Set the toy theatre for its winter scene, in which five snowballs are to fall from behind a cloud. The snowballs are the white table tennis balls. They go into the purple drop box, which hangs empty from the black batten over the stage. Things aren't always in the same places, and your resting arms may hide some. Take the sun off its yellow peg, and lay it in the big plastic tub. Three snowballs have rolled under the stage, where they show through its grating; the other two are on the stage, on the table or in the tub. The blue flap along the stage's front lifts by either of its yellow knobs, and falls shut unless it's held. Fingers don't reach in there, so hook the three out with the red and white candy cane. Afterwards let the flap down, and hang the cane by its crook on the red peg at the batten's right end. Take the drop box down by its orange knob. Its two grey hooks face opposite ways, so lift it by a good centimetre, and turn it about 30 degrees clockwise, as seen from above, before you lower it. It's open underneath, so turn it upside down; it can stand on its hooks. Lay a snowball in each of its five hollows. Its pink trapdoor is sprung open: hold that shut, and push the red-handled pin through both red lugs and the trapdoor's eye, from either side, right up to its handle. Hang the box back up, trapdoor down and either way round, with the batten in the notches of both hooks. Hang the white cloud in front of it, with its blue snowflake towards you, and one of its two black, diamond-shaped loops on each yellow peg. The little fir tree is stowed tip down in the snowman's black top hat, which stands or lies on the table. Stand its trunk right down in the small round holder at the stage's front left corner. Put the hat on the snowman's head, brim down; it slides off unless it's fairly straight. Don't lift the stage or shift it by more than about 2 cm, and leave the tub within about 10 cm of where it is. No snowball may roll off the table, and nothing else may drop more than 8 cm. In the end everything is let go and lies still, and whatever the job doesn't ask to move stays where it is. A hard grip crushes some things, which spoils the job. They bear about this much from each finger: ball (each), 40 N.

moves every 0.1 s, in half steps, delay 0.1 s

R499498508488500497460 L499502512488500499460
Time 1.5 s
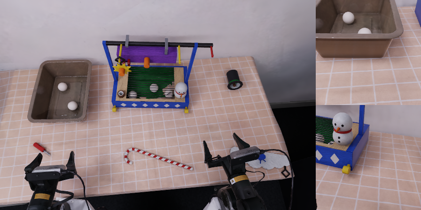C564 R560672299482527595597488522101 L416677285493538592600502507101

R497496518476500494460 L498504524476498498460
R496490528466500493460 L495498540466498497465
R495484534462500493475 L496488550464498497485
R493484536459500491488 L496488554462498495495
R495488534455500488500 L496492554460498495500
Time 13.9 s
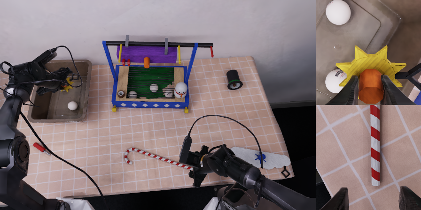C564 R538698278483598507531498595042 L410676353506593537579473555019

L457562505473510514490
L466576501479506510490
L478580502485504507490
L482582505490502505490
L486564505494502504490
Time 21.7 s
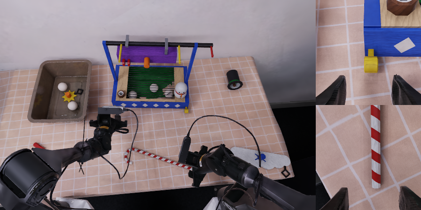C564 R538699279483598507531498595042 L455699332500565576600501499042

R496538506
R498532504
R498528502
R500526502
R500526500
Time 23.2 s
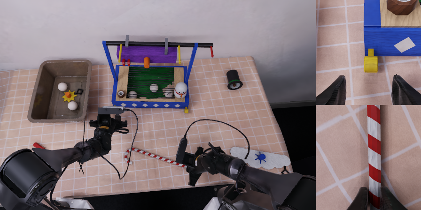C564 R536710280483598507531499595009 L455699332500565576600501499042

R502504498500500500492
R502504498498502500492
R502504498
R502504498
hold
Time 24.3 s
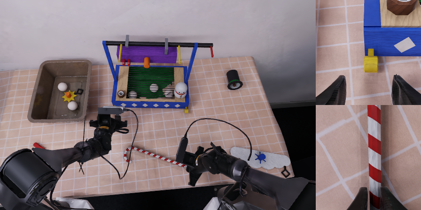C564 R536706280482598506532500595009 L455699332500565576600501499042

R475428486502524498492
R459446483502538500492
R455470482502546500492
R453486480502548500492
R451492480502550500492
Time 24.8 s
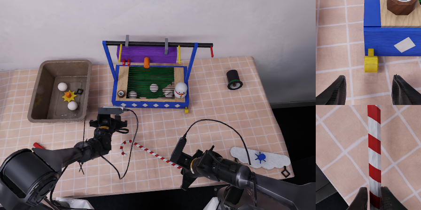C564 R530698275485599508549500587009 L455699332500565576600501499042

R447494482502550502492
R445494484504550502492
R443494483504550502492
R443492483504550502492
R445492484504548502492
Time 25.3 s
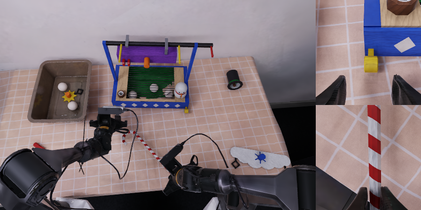C564 R522699269491599512573499568009 L455699332500565576600501499042

R447494484504548502492
R451494484504546500492
R459494487504540500492
R467492491504534498492
R480490498504522498492
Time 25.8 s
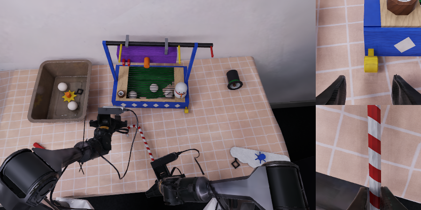C564 R510700263494599515592500539009 L455699332500565576600501499042

R484490501504518498492
R486490501504514498492
R484490501504514498492
R484490501504516500492
R484490501504516500492
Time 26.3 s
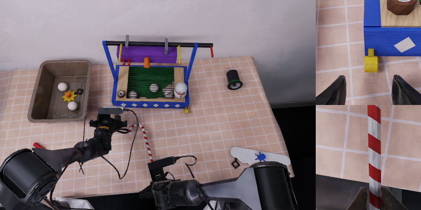C564 R506700261496599515596499528009 L455699332500565576600501499042

R484490501506516498492
R488488503506510498492
R494488506506506498492
R497488508
R499488508
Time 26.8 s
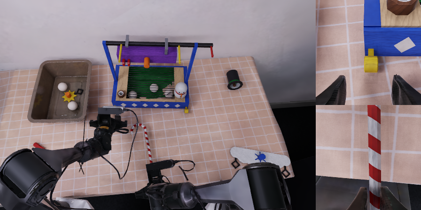C564 R504701260498599516598499520009 L455699332500565576600501499042

R499488508
R499488510
R499490508
R500492504
R500494502
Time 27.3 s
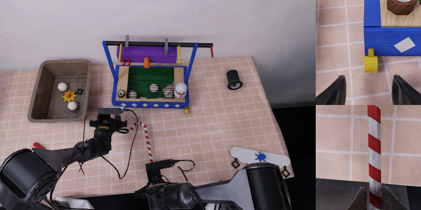C564 R504700261499598518598498520009 L455699332500565576600501499042

hold
hold
hold
hold
hold
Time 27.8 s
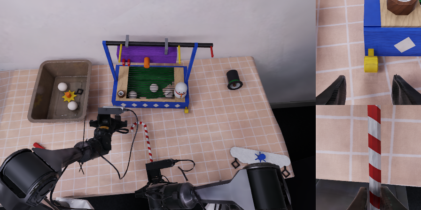C564 R504699261499598518598498520009 L455699332500565576600501499042

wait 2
L501514518
L501528536
L504532548
L506524555
L506514547
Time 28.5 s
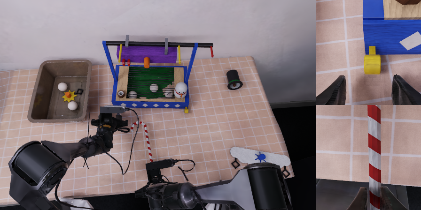C564 R504699261498598518598498520009 L455706335499567574600502499042

L505508539
L504500526
L503494518
L503490514504498496495
L503488514504498496495
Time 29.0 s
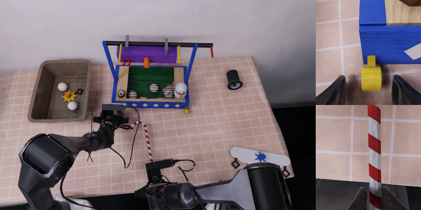C564 R504699261498598518598498520009 L455709339500567574600502499041

L503488514504500498495
L503490514504500498495
L501492510502500498495
L502494506502500498495
L502498502500500498495
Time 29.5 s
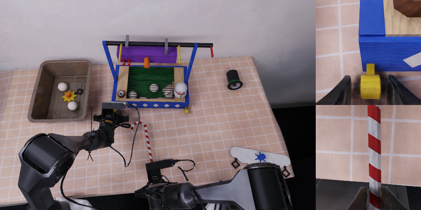C564 R504699261498598518598498520009 L455708341500566575600501499031

L502498500500500500495
L500498500500500500495
L500500500500500500495
L500500500500500500495
L500500500500500500495
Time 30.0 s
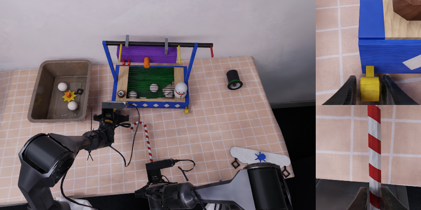C564 R504699261498598518598498520009 L455707341500566575600501499022

L500500500500500500495
L500500500500500500495
L500500500500500500495
L502500498500500500495
L502500498500500500495
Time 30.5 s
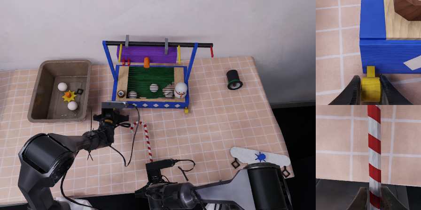C564 R504699261498598518598498520009 L455707341500566575600501499016

L500500500500500500495
L499490486500500500507
L500478474
L499466468
L498458470
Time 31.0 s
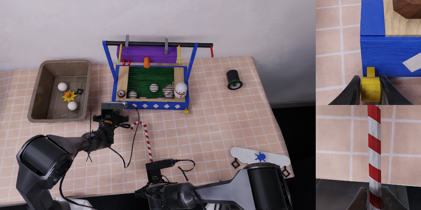C564 R504699261498598518598498520009 L455707340500566575600501499016

L498452480
L499448488
L498444500
L497442508
L499460508
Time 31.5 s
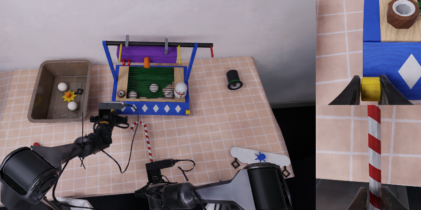C564 R504699261498598518598498520009 L455698336500566575600501500016

L501476508
L502488504
L502490504
L502490504
L502492504
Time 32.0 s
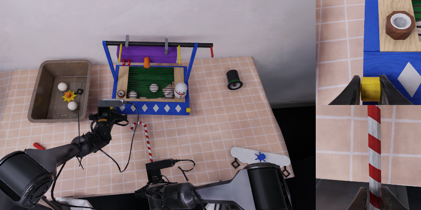C564 R504699261498598518598498520009 L455694337500566575600501500016

L502494502
L502496502
hold
hold
hold
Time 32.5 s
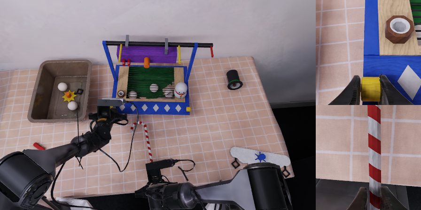C564 R504699261498598518598498520009 L455693337500565576600501500016

hold
hold
R494500530
R487498559502500502492
R488500553
R485502561
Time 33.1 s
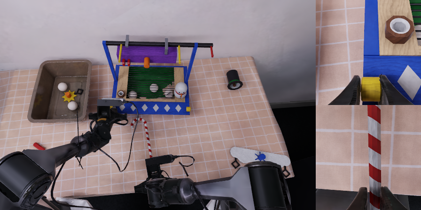C564 R503699266498598519598498519009 L455693337500566576600501500016

R482506571
R482506577
R479506581
R479506583
R480506579
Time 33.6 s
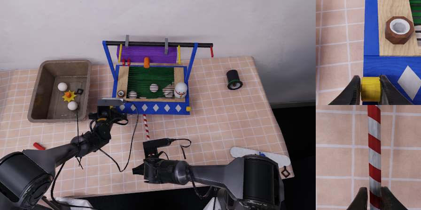C564 R501698279499598519598498519009 L455693337500565576600501500016

R480506579
R479506581
R482506571500498500492
R485506567
R485508567
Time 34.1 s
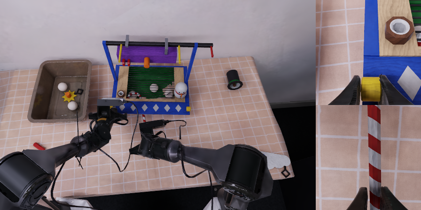C564 R497698297498598520598498520009 L455693337500565576600501500016

R489506557
R490506545
R496506524
R499508510
R502508502488502499492
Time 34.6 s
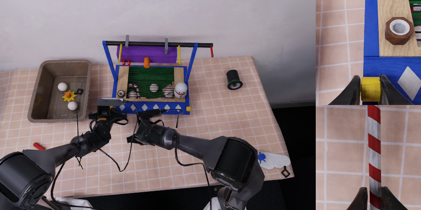C564 R494698306497598520598498521009 L455693337500565576600501500016

R502508500480502496492
R502508498478502496492
R502510494480500496492
R502510496488500497492
R502508498492500497492
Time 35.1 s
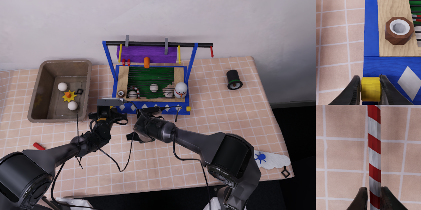C564 R494698306499599511598499520009 L455693337500565576600501500016

R496508470
R489508441
R487508417
R485506407
R489504433
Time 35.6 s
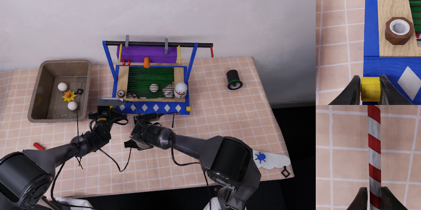C564 R493699299500600509598498522009 L455693337500565576600501500016

R489504435
R490504429
R493502441
R491502437
R489504431
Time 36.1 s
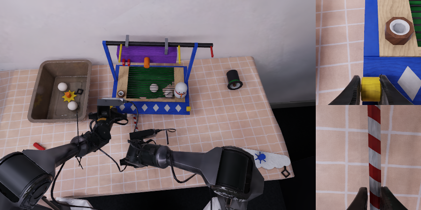C564 R490699284501600508598498521009 L455693337500565576600501500016

R493504443
R493504437
R494504429
R496504448
R498504454
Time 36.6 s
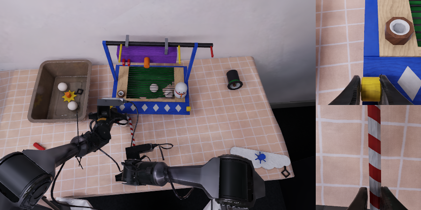C564 R487699270500600509598499521009 L455693337500565576600501500016

R499504458
R498504456
R498504452
R497504458
R497504464
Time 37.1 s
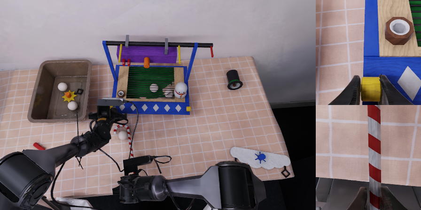C564 R486698260499600509598499521009 L455693337500565576600501500016

R498506478
R501508490
R502508498506500498492
R502508502514500501492
R502508502518500501492
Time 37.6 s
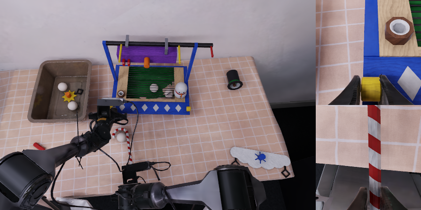C564 R485698256498600509598500521009 L455693337500565576600501500016

R504508502520502502492
R504508502516502501492
R504510502512502501492
R504510502506500500492
R504510500
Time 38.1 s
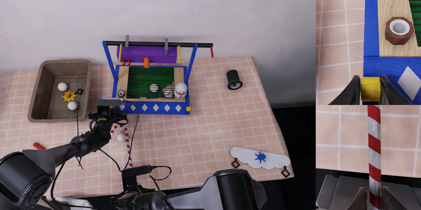C564 R485698256496598521598499520009 L455693337500565576600501500016

R516512505500510498492
R527510510498520498492
R535508515496528498492
R533504515496530500492
R531502515496528500492
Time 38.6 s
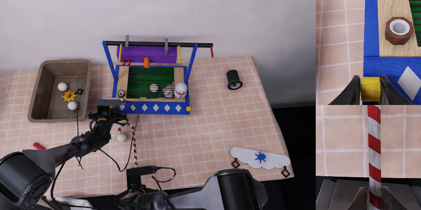C564 R488699257499597522599498514009 L455693337500565576600501500016

R523502508496520500492
R523502508496518500492
R524502506496518498492
R523504508496518498492
R523504508496520498492
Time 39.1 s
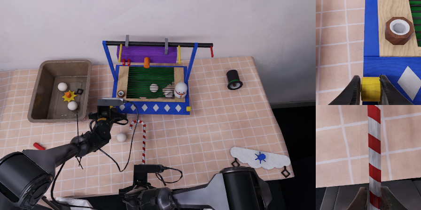C564 R492699259501598521600499500009 L455693337500565576600501500016

R525502508496520498492
R524502506496516498492
R518502503496512498492
R514502501498508498492
R512502501498506498492
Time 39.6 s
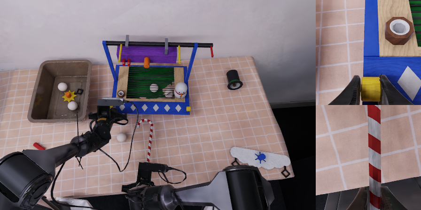C564 R494699260502598520600499491009 L455693337500565576600501500016

R512502501
R510502501
R508502501
R506502500
R504502500
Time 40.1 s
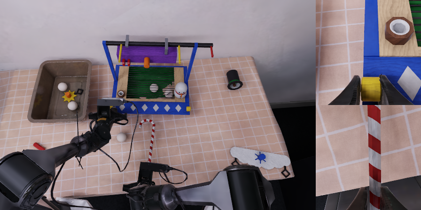C564 R495699261503598519599499490009 L455693337500565576600501500016

hold
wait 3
R504500530
R505500561504498500492
R505500563
R501500568504494502492
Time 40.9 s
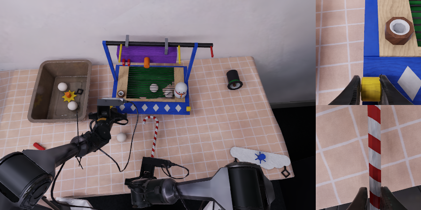C564 R497699266506598519599497486009 L455693337500565576600501500016

R498498578504492504492
R499498588504492504492
R497498564504492504492
R495498564504492504492
R494498574504492504492
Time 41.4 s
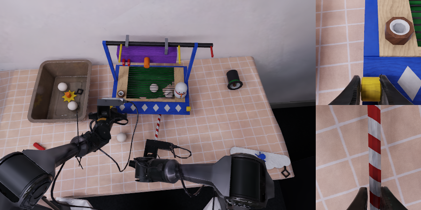C564 R500699280506598519599497485009 L455693337500565576600501500016

R495498588504492504492
R491498565504492504492
R489500565504492504492
R490500575504492502492
R493500590504492502492
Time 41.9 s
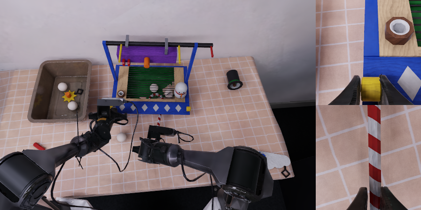C564 R502699293506598519599496486009 L455693337500565576600501500016

R494500594504492504492
R494500594502492504492
R491502563502494504492
R488502547502494504492
R489502539502494502492
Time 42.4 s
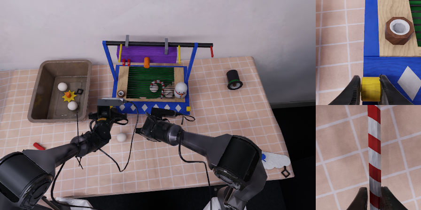C564 R504699309506598519599496486009 L455693337500565576600501500016

R486500529502494502492
R486500519502496502492
R487502509494496504492
R488502505486496505492
R490502505484496505492
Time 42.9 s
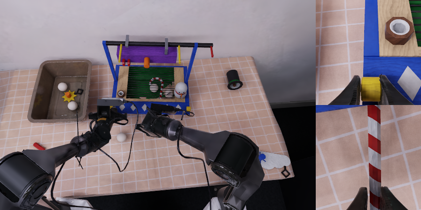C564 R503699313505598518599498487009 L455693337500565576600501500016

R492504501486496503492
R492504503492496501492
R492502503496496502492
R482502478
R472500454502494502492
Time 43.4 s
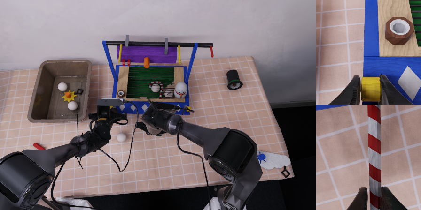C564 R503699312503599510599498487009 L455693337500565576600501500016

R466502429
R462500419
R470498445
R470496447
R469496441
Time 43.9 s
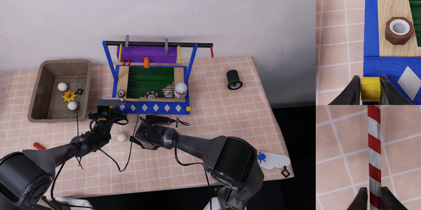C564 R498700298504600508599497488009 L455693337500565576600501500016

R474496454
R474498448
R471498437502498504492
R476498452
R472496446
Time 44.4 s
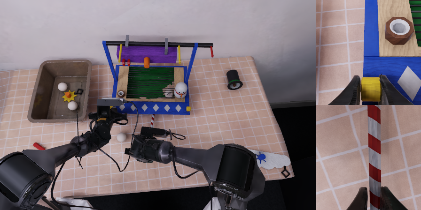C564 R494700287504600509599497488009 L455693337500565576600501500016

R471498435
R476498446
R476498444
R477498440
R477498440
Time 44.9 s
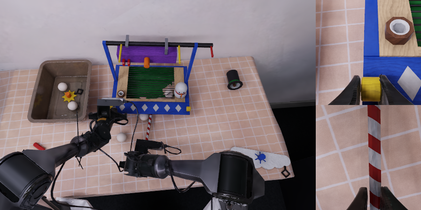C564 R491699277503600509599498488009 L455693337500565576600501500016

R474498444
R476500452
R475502456
R479502462
R481502466
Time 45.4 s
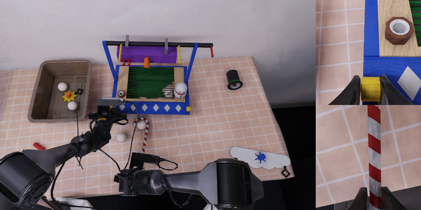C564 R487699264503600509599499488009 L455693337500565576600501500016

R486502479
R489502489
R490502495510496499492
R490502499516496497492
R492500501520498498492
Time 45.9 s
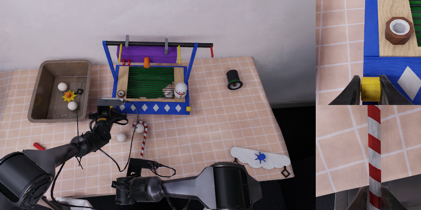C564 R486699261503599511599498488009 L455693337500565576600501500016

R494500504520498498492
R496500504518498499492
R496500504514498499492
R496500504508498499492
R496502502506498498492
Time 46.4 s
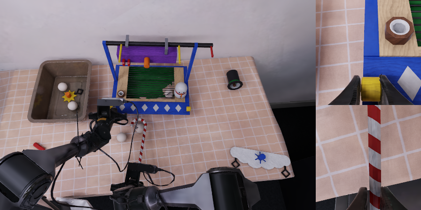C564 R486699261504597522599498488009 L455693337500565576600501500016

R522502500502498500492
R548502500
R572502500498496502492
R572500498498496504492
R564500497498496506492
